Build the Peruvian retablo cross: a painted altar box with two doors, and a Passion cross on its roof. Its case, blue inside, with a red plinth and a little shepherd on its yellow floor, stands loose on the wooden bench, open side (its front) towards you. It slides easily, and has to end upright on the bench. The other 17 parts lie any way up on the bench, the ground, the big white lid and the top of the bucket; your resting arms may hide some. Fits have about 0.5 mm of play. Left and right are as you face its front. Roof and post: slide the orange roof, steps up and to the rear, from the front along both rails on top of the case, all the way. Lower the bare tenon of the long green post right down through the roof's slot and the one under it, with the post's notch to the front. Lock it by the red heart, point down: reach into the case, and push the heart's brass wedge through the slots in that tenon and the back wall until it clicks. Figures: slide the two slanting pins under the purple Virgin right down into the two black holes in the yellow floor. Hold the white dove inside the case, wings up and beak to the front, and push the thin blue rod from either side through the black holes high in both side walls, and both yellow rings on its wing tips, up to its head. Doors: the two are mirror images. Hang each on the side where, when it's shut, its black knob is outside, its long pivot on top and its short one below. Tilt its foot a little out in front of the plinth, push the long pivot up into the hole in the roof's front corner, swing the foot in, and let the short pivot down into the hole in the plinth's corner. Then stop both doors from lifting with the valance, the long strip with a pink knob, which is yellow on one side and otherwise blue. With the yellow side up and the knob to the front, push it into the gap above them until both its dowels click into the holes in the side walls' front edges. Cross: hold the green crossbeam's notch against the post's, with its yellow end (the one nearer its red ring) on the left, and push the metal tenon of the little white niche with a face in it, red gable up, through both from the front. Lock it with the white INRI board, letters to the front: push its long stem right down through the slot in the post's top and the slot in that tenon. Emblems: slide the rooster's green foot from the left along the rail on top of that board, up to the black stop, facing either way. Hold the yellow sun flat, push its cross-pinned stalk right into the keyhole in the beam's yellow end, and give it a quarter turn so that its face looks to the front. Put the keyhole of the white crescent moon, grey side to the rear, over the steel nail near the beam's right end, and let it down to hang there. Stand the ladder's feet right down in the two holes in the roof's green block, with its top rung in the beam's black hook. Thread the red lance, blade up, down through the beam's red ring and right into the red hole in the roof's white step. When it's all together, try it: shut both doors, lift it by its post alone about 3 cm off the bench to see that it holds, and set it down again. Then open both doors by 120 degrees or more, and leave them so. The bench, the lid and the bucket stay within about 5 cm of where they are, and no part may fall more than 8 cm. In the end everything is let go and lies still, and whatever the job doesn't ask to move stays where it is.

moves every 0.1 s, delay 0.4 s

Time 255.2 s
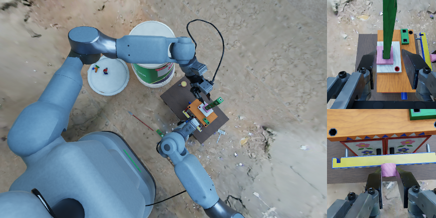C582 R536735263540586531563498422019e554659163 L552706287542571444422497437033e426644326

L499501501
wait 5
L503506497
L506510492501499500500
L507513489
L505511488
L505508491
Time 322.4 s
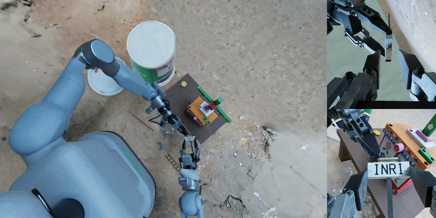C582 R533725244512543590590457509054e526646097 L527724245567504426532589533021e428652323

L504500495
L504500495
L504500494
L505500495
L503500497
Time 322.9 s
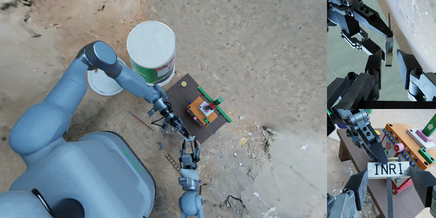C582 R533725244512543590590457509054e526646097 L529724241567504426532589533020e430653322

hold
hold
hold
hold
L500500501500500501480
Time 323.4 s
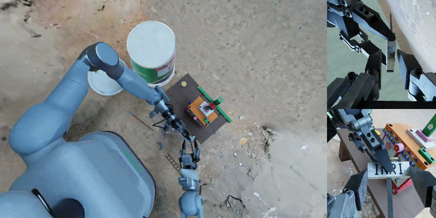C582 R533725244512543590590457509054e526646097 L531724239567504426532589533020e431654321

L500500500500500501480
L500500500500500500490
L500500501500500500492
L500500500500500500492
L500500500500500500492
hold
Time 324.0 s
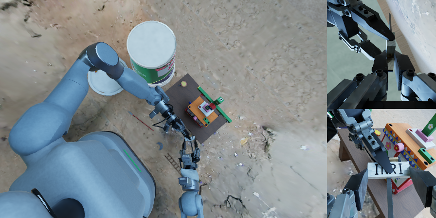C582 R533725244512543590590457509054e526646097 L531724239567504426531589533009e431654321

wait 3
R500500500500500500514
R500500501500500500512
R500500501500500500510
hold
R500496493
R499491486
R503483488501500499500
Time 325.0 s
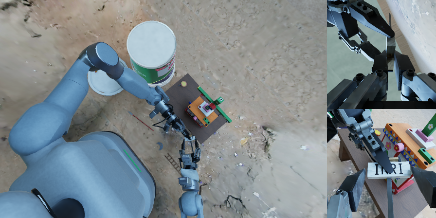C582 R533725244512543590590457509064e527644097 L531724239567504426531589533009e431654321

R507477495502500499500
R512472505504501499500
R515470512505501498500
R514473513504501498500
R515473514504501498500
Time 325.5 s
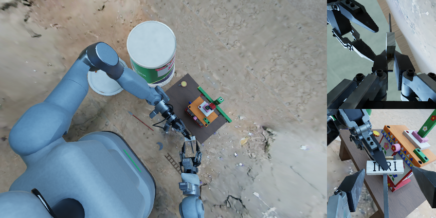C582 R534719240512542590589456508064e528638096 L531724239567504426531589533009e431654321

R515472516504500498500
R517470518505501498500
R521463521506501498500 L494479498506502500492
R523458525507501497500 L488457496512505499492
R527454526507501496500 L486440494513507497492
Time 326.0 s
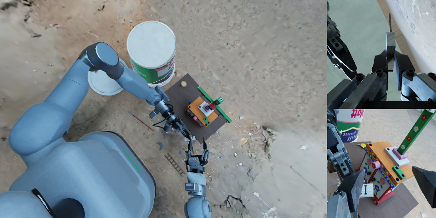C582 R541705246514535593588453504064e530635096 L531724239567504426531589533009e430651323

R526455526507501497500 L485441491512507498492
R528454526507502497500e499525509 L484442492513507498492e471454513
R527456526507502497500e500529512 L486443493514508498492e470458509
R518472515505502498500 L492446496512507497492
R509490504 L495453497511506497492
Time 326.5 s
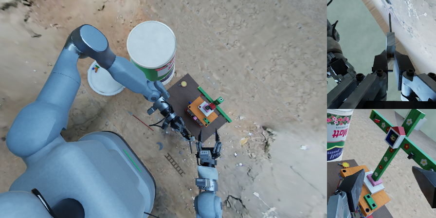C582 R552685258517524596586450498064e531639099 L527706239562518424535581548009e424635329

R503500500 L495462500510505498492
R502500500 L497462502511506497492
R502500500 L499463505513506497492
R502500500 L501466505511505498492e490482499
R502500500 L503467507512505498492e494484498
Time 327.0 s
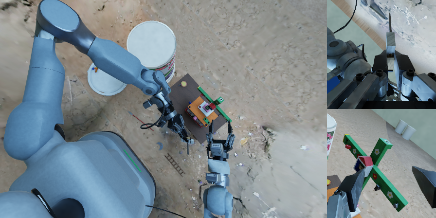C582 R558674264519517597585448493064e532646102 L522686238554533423542569559009e414617332

R502500500 L506466511513506497492
R502500500 L507470509511505497492
L511475513511504498492
L513476518513505498492
L514477516511505497492
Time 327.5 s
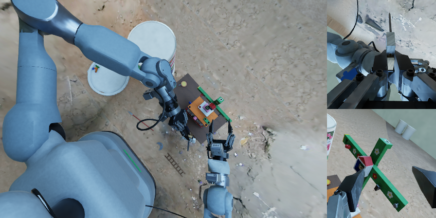C582 R558674264519517597585448493064e532646102 L522668242547550427551552568009e411604332

L516481517511504498492e515469491
L518483522512505499492e519463488
L518484522511504499492
L520487525511503499492
L521489526512505499492
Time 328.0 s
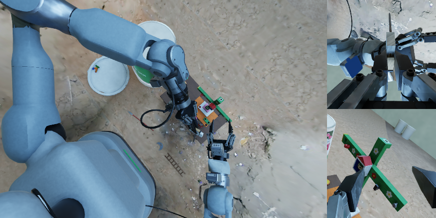C582 R558674264519517597585448493064e532646102 L527657249543562434559537572009e415593329

L523488526511504498492e521468482
L524490527511503498492e521467479
L524492530512503499492
L525492530511504499492
L526493529510504499492
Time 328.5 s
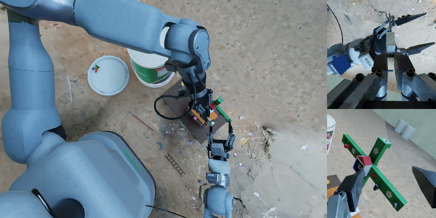C582 R558674264519517597585448493064e532646102 L537650260539573443567520572009e425579323

L524495526509503499492e523484482
L520496522508502499492e519485483
L513497517506501499492
L511500514505501499492
L509503511504501500492
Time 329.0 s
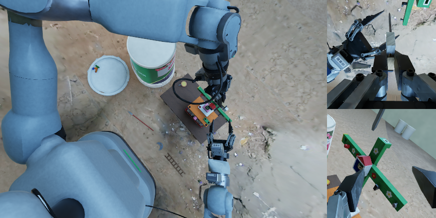C582 R558674264519517597585448493064e532646102 L548648272536581454572507569009e436570315

L508504509503501500492
L506504508503501500492
L504503505e506496494
L502504502
L500506503
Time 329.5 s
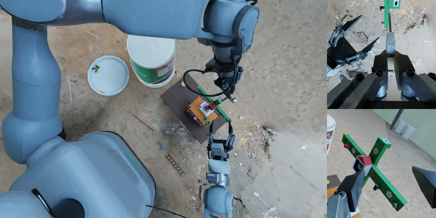C582 R558674264519517597585448493064e532646102 L555647279537585461574498567009e442567310

L500508502
L500509501
L500508501
L499505500
L499503501
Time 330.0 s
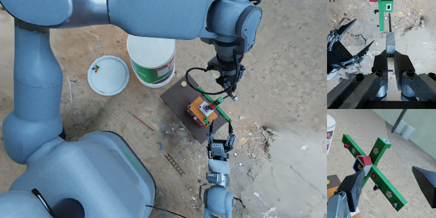C582 R558674264519517597585448493064e532646102 L556649281537585463575497567009e444566309

hold
hold
hold
hold
hold
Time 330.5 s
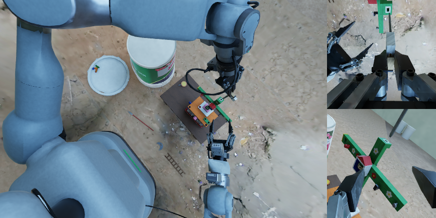C582 R558674264519517597585448493064e532646102 L556651281536585463575497567009e445567309

R500500500500500500537
R500500500500500500537
R500500500500500500526
R500500500500500500508
hold
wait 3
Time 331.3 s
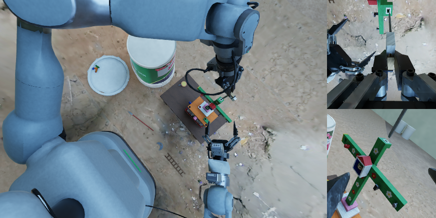C582 R558674264519517597585448493100e532646102 L556651281536585463575498566009e445567309

hold
hold
hold
hold
L500502499
L500504499501499500492
L499503498
L499500498
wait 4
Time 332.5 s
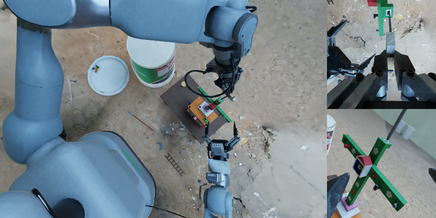C582 R558674264519517597585448493100e532646102 L556653281536586464574497567009e445567309

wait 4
L500501500
L500502500
L500503500
L500504500
L500504500
L499504499
L499505499
L499505500
L499503500
L499502500
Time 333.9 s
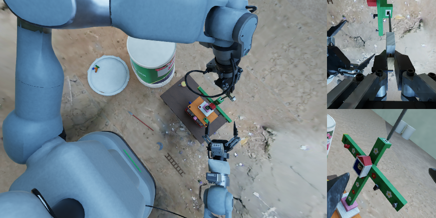C582 R558674264519517597585448493100e532646102 L556653281537586464574497567009e445567309

L500502500
L500502500
L500502500
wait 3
L499504500
L499506500
L499508500
L499505501
L499505501
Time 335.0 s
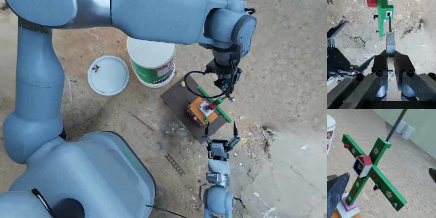C582 R558674264519517597585448493100e532646102 L556654281537586464574497567009e445568310

L500506501
L499508500
L499505500
L499505500
L500506501
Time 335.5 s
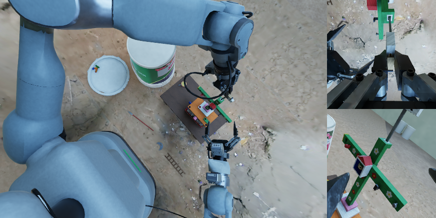C582 R558674264519517597585448493100e532646102 L556657281537586464574497567009e445569310

L499508501
L499505501
L499505500
L500506500
L499507500
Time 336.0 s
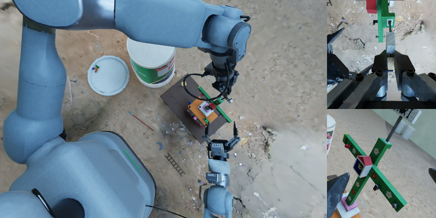C582 R558674264519517597585448493100e532646102 L556660281537586464574497567009e446570311

L499505501
L499505501499499500492
L499506501
L499507500
L500505499
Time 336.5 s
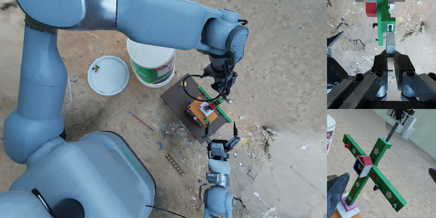C582 R558674264519517597585448493100e532646102 L556663281537586464574497567009e446571311

L499505500
L499506500
L499508500
L499505500
L499503500
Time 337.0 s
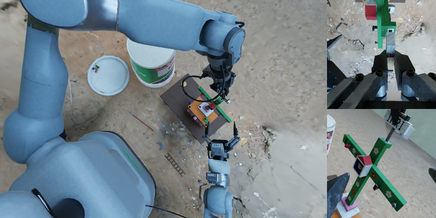C582 R558674264519517597585448493100e532646102 L556665281537585463573497568009e446573312

L500502500
L500503500
L499504500
L499504500
L499503501
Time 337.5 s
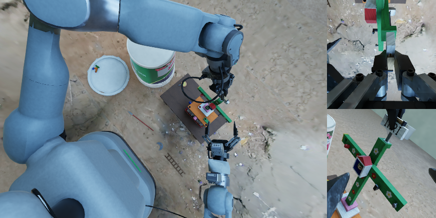C582 R558674264519517597585448493100e532646102 L556667281537585463573498568009e447573312

L500504501
L500506501
L500507501
L499507501
L499506500
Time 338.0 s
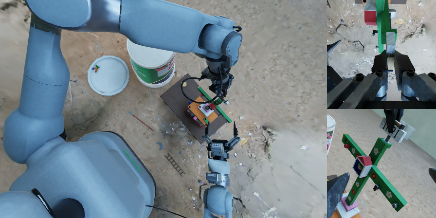C582 R558674264519517597585448493100e532646102 L556669281537585463573498568009e447574313

L499504500
L499503500
L500504501e500506504
L499503501e500506504
hold
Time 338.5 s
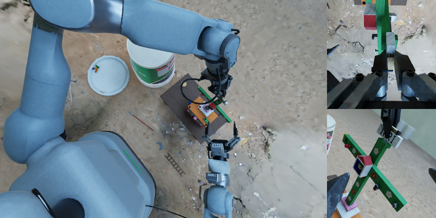C582 R558674264519517597585448493100e532646102 L556672281537585463573498568009e447575313

hold
hold
hold
hold
hold
